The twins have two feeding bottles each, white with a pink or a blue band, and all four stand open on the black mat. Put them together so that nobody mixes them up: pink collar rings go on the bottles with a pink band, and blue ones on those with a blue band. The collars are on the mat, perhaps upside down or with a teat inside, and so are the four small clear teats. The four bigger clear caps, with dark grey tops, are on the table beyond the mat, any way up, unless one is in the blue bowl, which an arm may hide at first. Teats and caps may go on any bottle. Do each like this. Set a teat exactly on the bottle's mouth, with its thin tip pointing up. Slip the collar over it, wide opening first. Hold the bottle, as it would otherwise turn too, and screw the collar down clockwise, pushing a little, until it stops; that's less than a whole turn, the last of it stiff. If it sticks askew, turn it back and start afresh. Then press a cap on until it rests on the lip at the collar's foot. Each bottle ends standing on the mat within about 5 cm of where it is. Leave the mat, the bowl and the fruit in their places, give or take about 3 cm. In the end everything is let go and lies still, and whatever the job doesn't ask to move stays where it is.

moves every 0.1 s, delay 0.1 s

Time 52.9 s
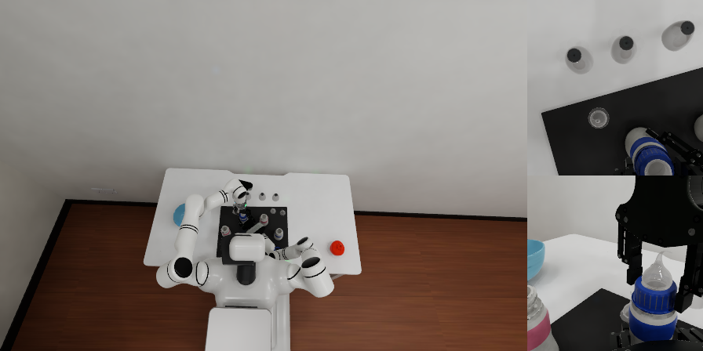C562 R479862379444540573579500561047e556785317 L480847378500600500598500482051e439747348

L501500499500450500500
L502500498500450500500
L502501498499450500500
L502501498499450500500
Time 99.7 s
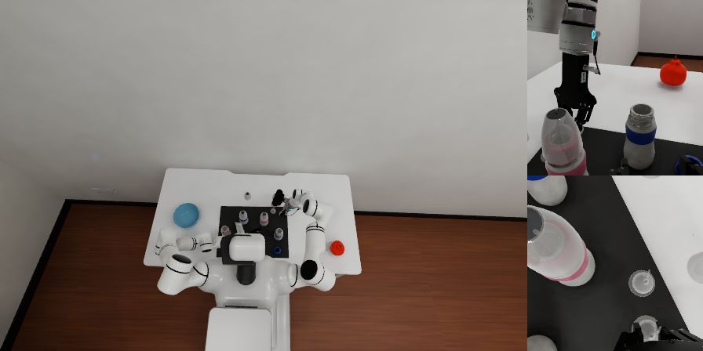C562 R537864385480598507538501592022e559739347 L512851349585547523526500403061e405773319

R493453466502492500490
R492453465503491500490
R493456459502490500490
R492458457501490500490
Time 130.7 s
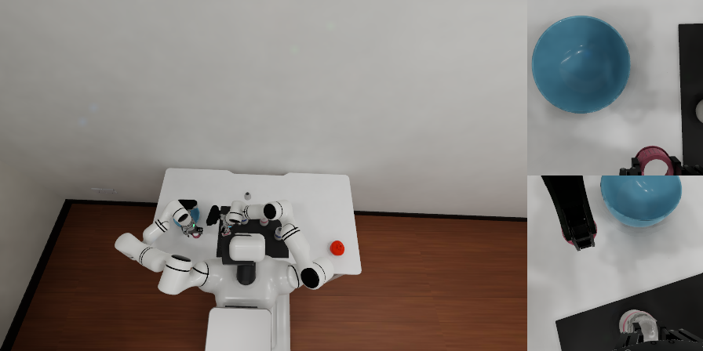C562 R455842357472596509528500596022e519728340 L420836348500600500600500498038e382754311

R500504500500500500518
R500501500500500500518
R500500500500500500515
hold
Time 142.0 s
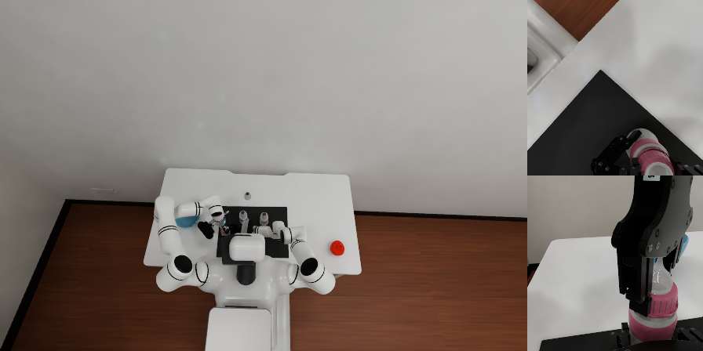C562 R454862357412546511513500599047e537775329 L455848356500600500432500574038e410742344

R502502500 L500500501500501500515
R502502500 L500500501500501500513
R502502500
R502502500
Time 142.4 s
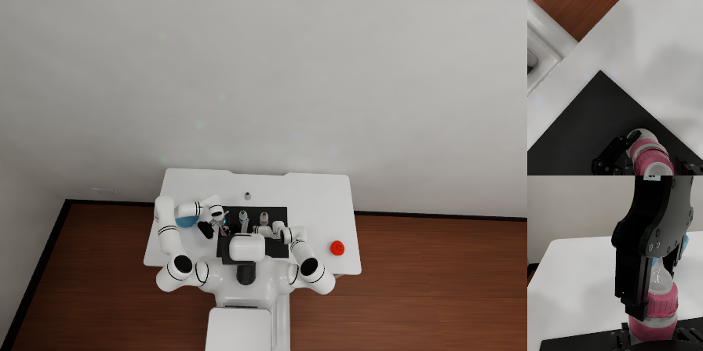C562 R454862357412546511513500599047e537775329 L454848356500600500433500574051e410741344

R502502500
R502502500
R502502500 L500492500500488500500
R502502500 L500484500500476500500
R502502500 L500476501501465500500
R502502500 L499472503501457500500
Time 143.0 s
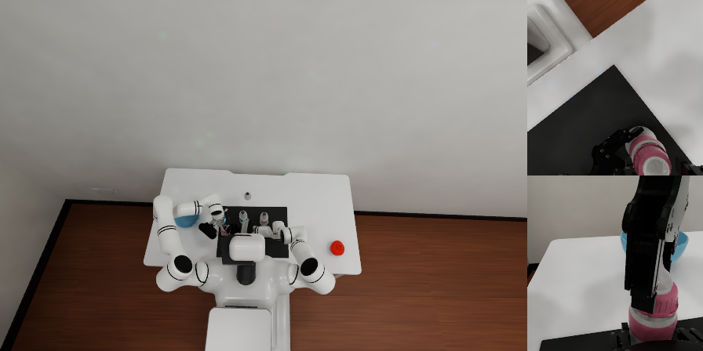C562 R454862357412546511513500599047e537775329 L455843356500600500416500554051e408740343

R502502500 L502482515503457495500
R502502500 L504495527506458492500
R502502500 L503505533507459489500
R502502500 L505509537507461487500
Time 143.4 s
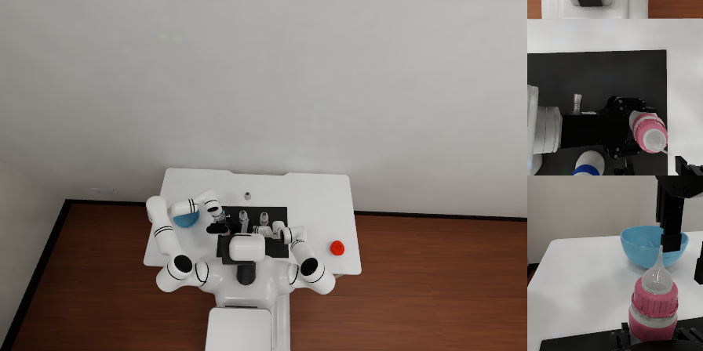C562 R454862357412546511513500599047e537775329 L457838364507600507400507494051e404740341

R502502500 L504510538505461485500
R501502500 L507510536503461483500
R501502500 L507511535502461482500
R502502500 L507512534501462482500
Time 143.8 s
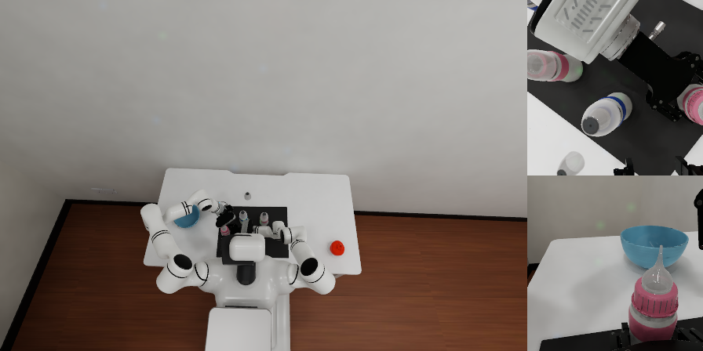C562 R454862357412546511513500599047e537775329 L460841380521595522424530442051e399748336

R502502500 L508513532499462481500
R501502500 L510514530498462480500
R502502500 L512516526496462479505
R502502500 L513517523495462479505
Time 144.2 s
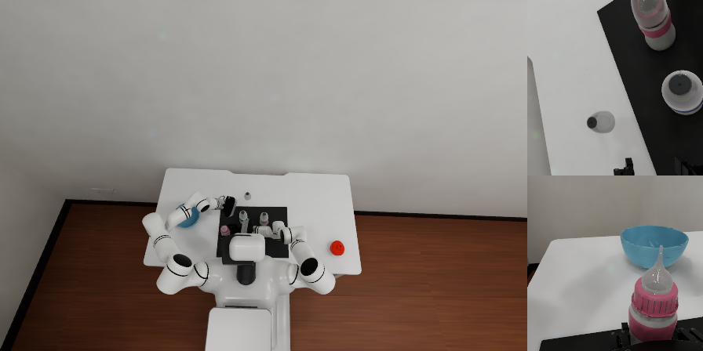C562 R454862357412546511513500599047e537775329 L465846394531588535478543412052e400759330

R501502500 L514518520495461479500
R502502500 L516519518494462479500
R502502500 L518521513493463479500
R502502500 L519522512493463479500
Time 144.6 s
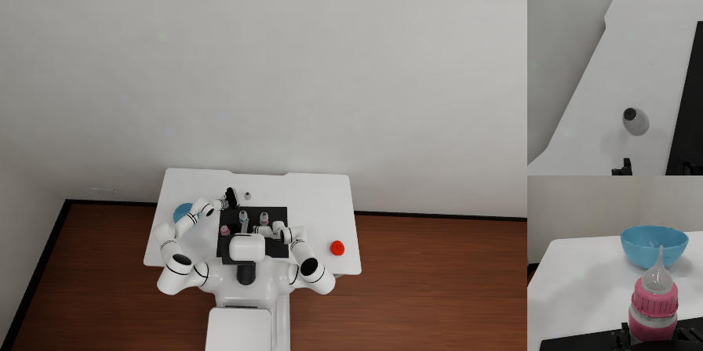C562 R454862357412546511513500599047e537775329 L471853403534582547543531415055e409772324

R502502500 L520523507494466480500
R501502500 L520522505494467481500
R501502500 L516518502495475486500
R502502500 L512513500497484490500e519506496
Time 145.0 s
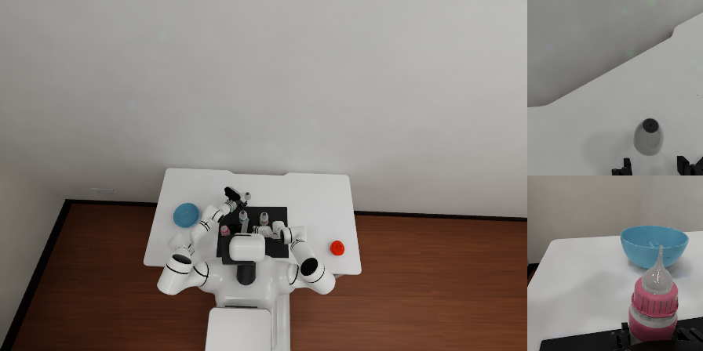C562 R454862357412546511513500599047e537775329 L478861407530577556584507445055e423782317

R502502500 L505506500498492495500e505500501
R501502500
R501502500
R502502500
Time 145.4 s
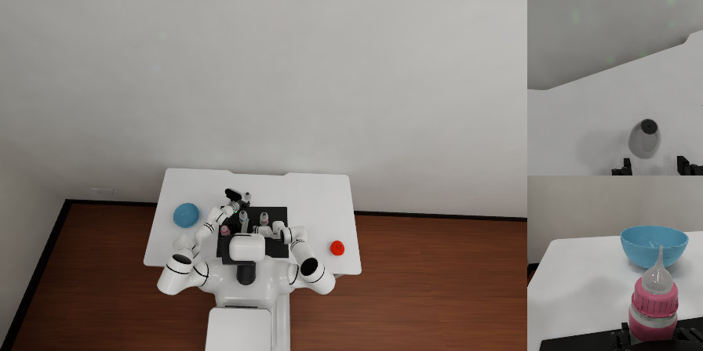C562 R454862357412546511513500599047e537775329 L480863407529577557589500454055e427783317

R502502500
R501502500
R501502500
R502502500
R502502500 L504501510
R501502500 L509502520
R502502500 L513507522
R502502500 L513513520
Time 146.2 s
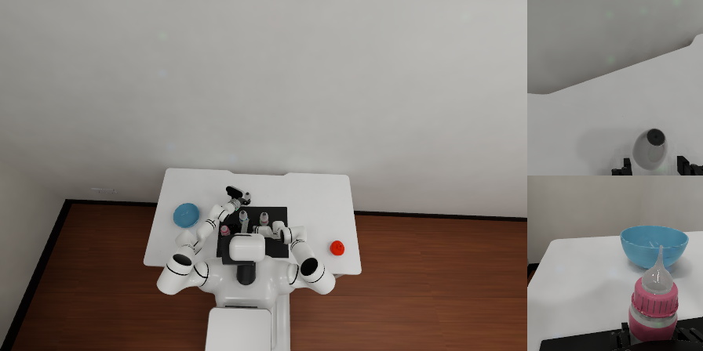C562 R454862357412546511513500599047e537775329 L482864412529577557589500455055e431781322

R502502500 L509514514
R502502500 L507509510
R501502500 L504504504501500500460
R501502500 L502501501500499499460
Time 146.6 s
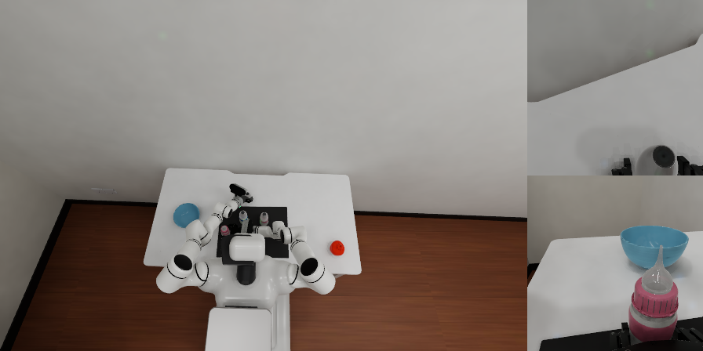C562 R454862357412546511513500599047e537775329 L485869417529577557589500454049e440775329

R502502500 L501500500500500500460e499497503
R502502500 L500500500500500500460
R502502500 L499500500501501501460
R502502500
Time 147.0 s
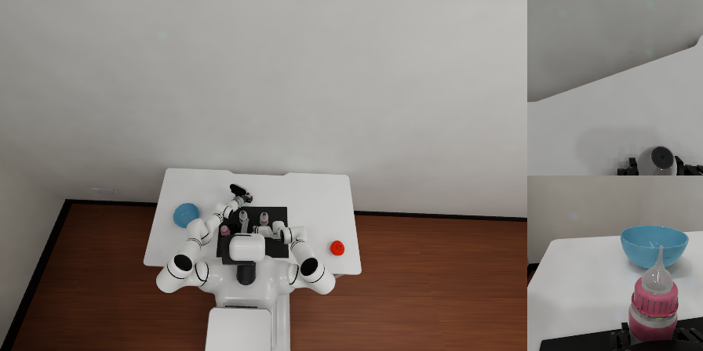C562 R454862357412546511513500599047e537774329 L485869417529576557589500455043e440775330

R501502500 L499488498499501501490
R501502500 L499475496499503501490
R502502500 L486464487499513505490
R502502500 L478463472495520506490
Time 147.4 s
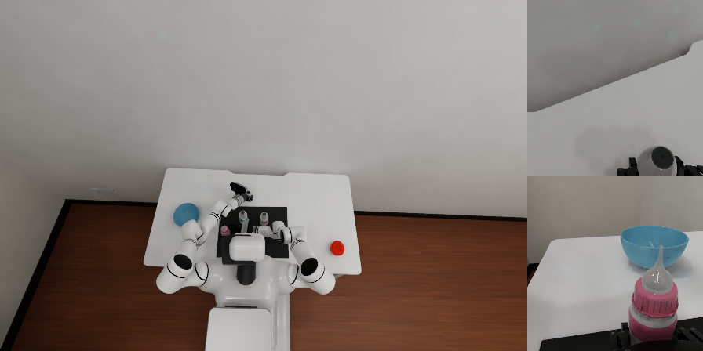C562 R454862357412546511513500599047e537774329 L486862415532577555586500450043e431774329

R502502500 L472461463493525506490e433467509
R502502500 L470461458492529505490e441458510
R501502500 L468460456493530503490
R501502500 L469459457494529501490
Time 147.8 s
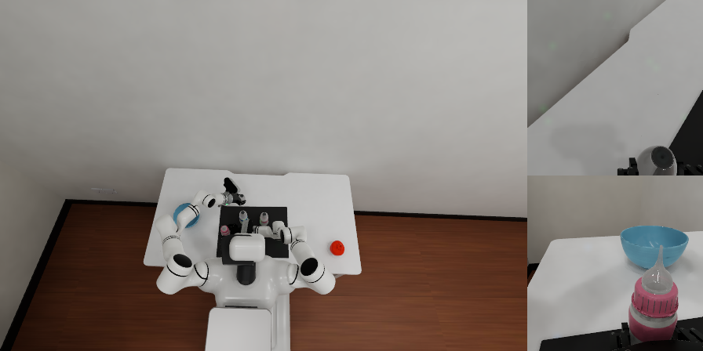C562 R454862357412546511513500599047e537774329 L477845401544584533559502419043e408764332

R502502500 L470466452495530499490
R502502500 L471472449496531497490
R502502500 L472485441496530496490
R502502500 L474493438498529495490
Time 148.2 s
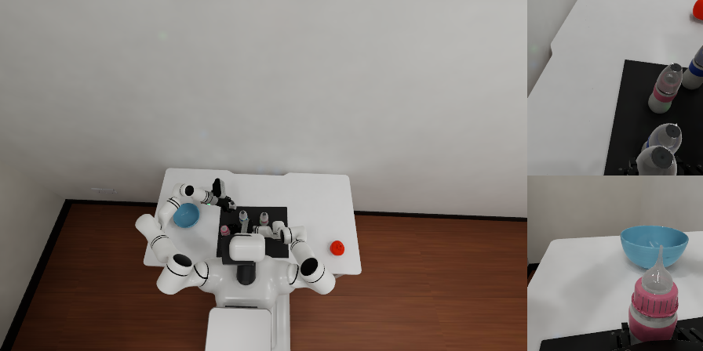C562 R454862357412546511513500599047e537774329 L466830382556583506513499401043e396755329

R501502500 L477502439498526494490
R502502500 L479506445499522493490
R502502500 L486520463498513496490
R501502500 L491532480497505499490
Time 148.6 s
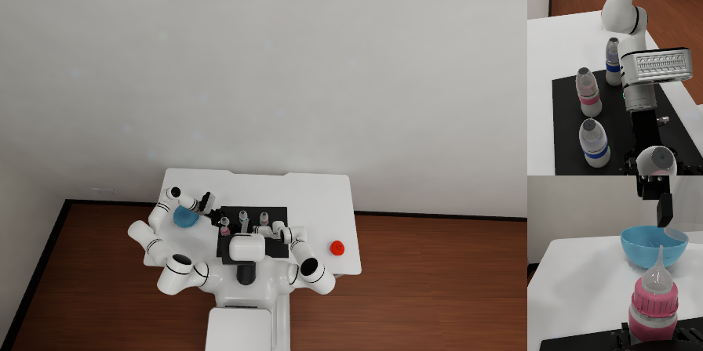C562 R454862357412546511513500599047e537774329 L458830360562577486475502403043e391756324

R501502500 L497531489
R502502500 L498525492497499501490
R502502500 L498514495
R502502500 L497508495498499502490
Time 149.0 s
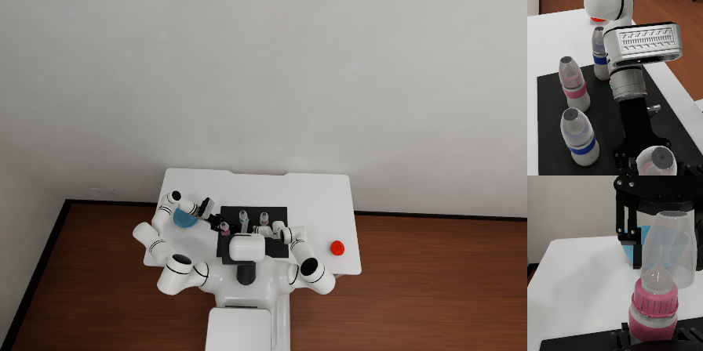C562 R454862357412546511513500599047e537774329 L457838358563576483472502404043e394760323

R501502500 L497505496
R501502500 L497505496
R502502500 L497505495
R502502500 L497505495
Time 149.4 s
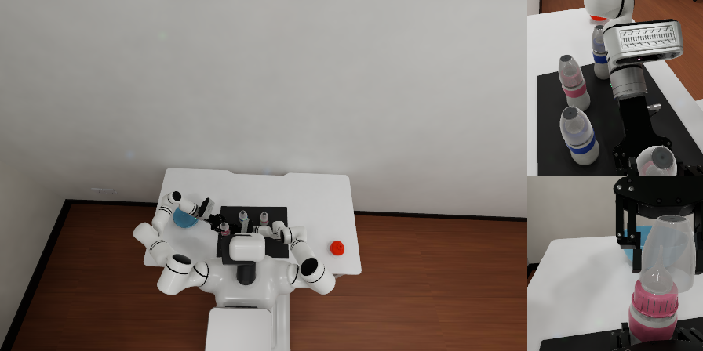C562 R454862357412546511513500599047e537774329 L457839358563576483472502404043e394761323

R502502500 L498503497
R502502500 L498501499
R501502500
R501502500
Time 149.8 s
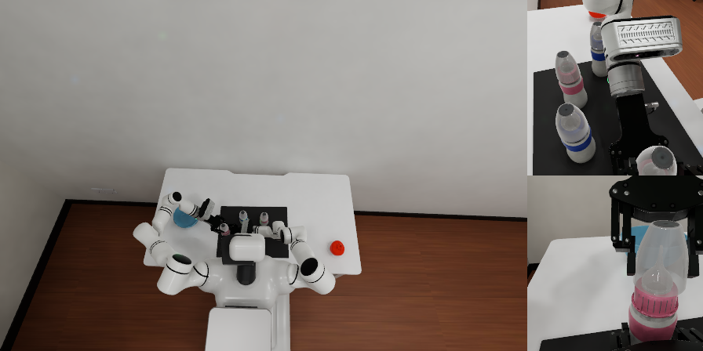C562 R454862357412546511513500599047e537774329 L457840357562576482472500404043e394761323

R502502500
R502502500
R502502500 L500501500
R502502500 L499501500
R502502500 L499502499
R502502500 L500502499
R502502500 L500503499
R502502500 L501504499
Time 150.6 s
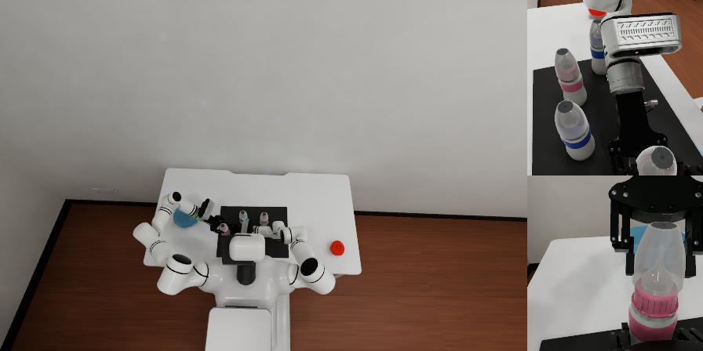C562 R454862357412546511513500599047e537774329 L456841357562577482473500404043e394761323

R501502500 L501506500
R502502500 L501507500
R502502500 L501506500
R502502500 L500507500
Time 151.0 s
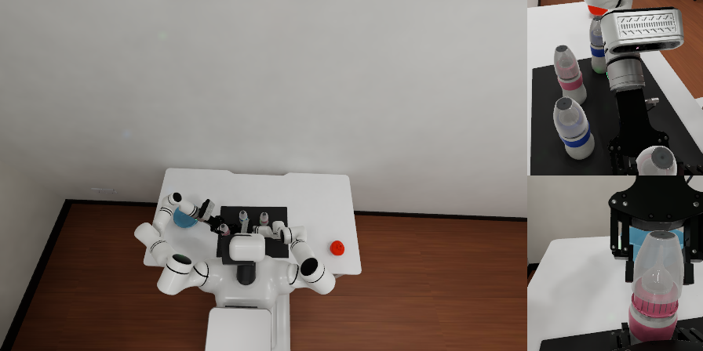C562 R454862357412546511513500599047e537774329 L456842357562576482473500404043e395762323

R502502500 L500508500
R502502500 L500507500
R502502500 L499507500
R502502500 L500508500
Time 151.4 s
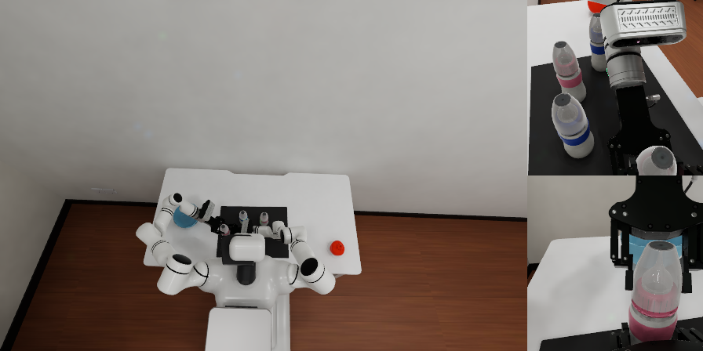C562 R454862357412546511513500599047e537774329 L456845357563576482473500404043e396763323

R502502500 L500507500
R502502500 L500504500
R502502500 L500500500
R502502500
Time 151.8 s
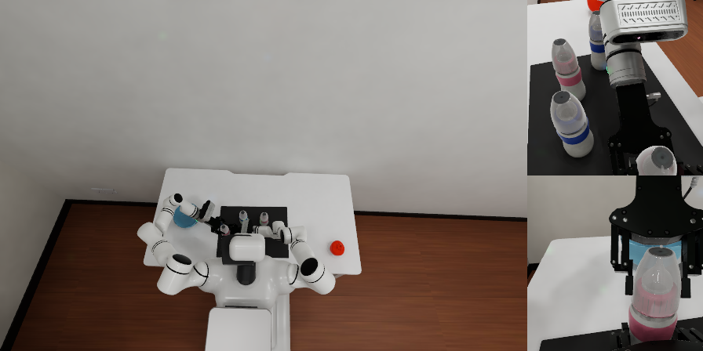C562 R454862357412546511513500599047e537774329 L457846357562576482473500404043e397763323

R502502500
R501502500
R502502500
R502502500500500500516 L500500500500500499514
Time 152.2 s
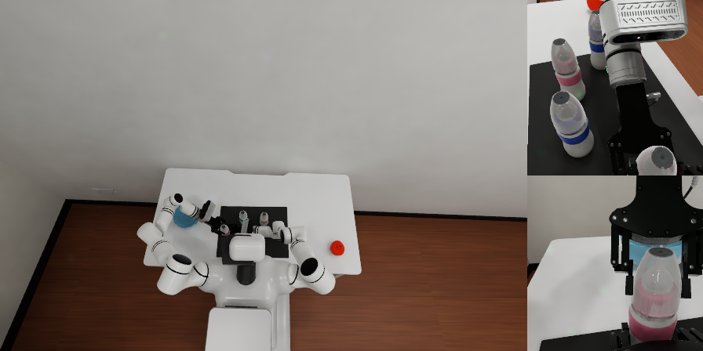C562 R454862357412546511513500599047e537775329 L457846357562576482472500404043e397763323

R502502500500500500516 L500500500500500499513
R501502500500500499514 L500500500500500500512
R498497501
R499498502
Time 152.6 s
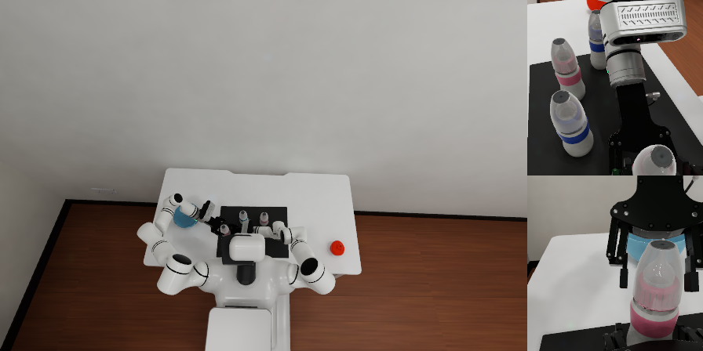C562 R454863357413547511513500599061e538775329 L456846357562576482472500404055e397763323

hold
hold
R510494497 L495493501
R521488496 L491487502
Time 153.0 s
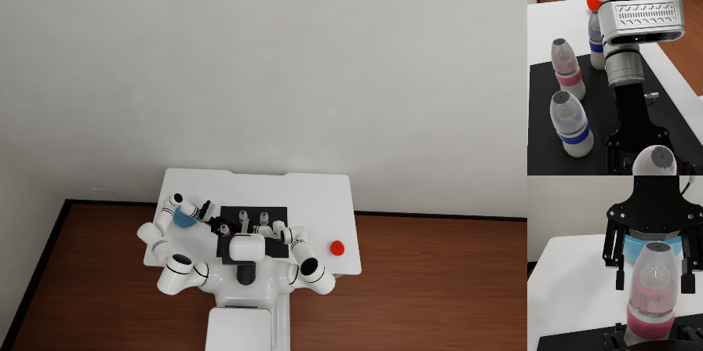C562 R455862357412547511513500599061e538774330 L456845357562576482472500404055e396763323

R529481503 L486480504
R532477505 L485477505
R536466504 L483476506
R539456504 L483475506
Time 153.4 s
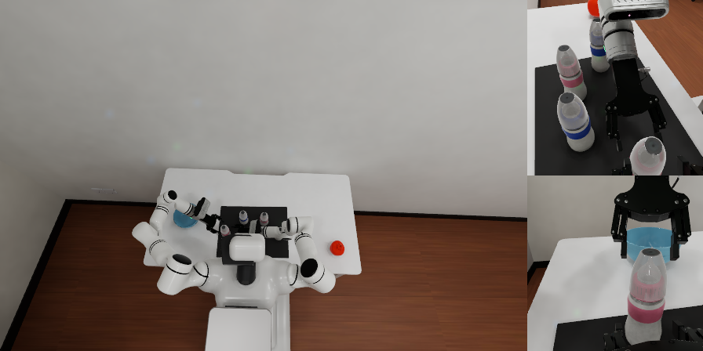C562 R466855354412547510512501599061e545763339 L451838358562576482472500404055e393759323

R537452508e531453521 L486478505
R535454507e529455515 L489482504
R526466505 L494489503
R519477505 L497494502
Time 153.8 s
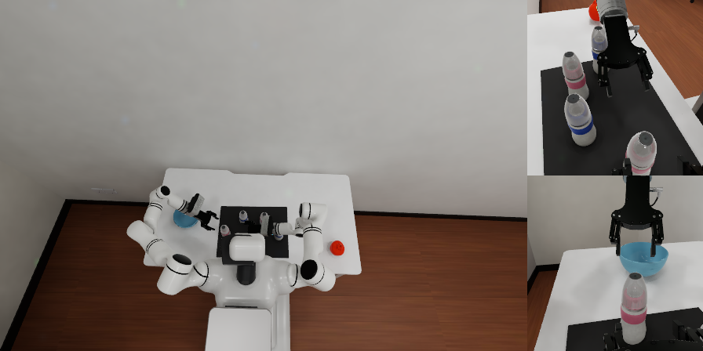C562 R480838354412547511513501599061e556747346 L446831359562576482472500404055e391755324

R509488502 L499497501
R503496502 L500498501
hold
hold
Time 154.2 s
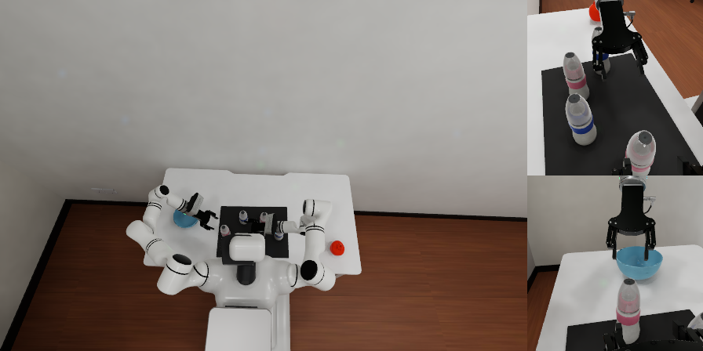C562 R483833354412547511513500599061e558741347 L445830359562576482472500404055e390754324

hold
hold
hold
hold
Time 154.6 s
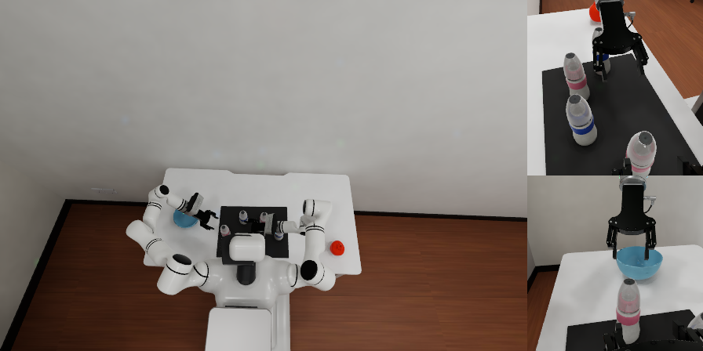C562 R483833354412547511513500599061e558741347 L445830360562576482472500404055e390754324

hold
hold
hold
hold
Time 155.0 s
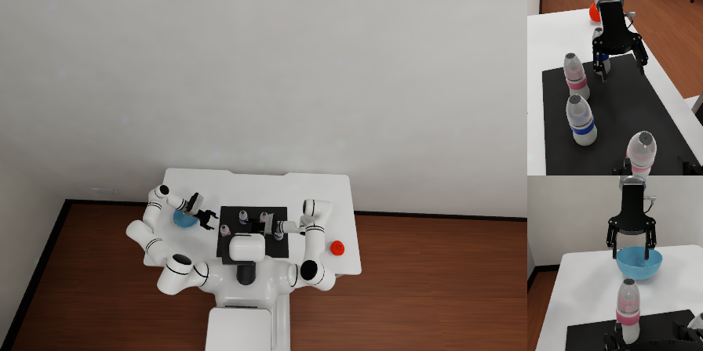C562 R483833355412547511513500599061e558741347 L445830360562576482472500404055e390754324

hold
hold
hold
hold
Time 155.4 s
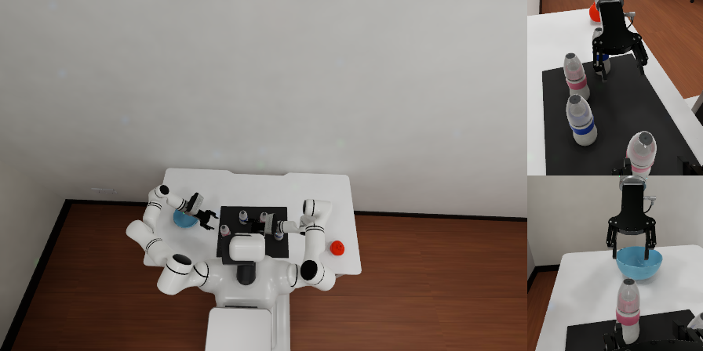C562 R483833355412547511513500599061e558741347 L445830360562576482472500404055e390754324

done
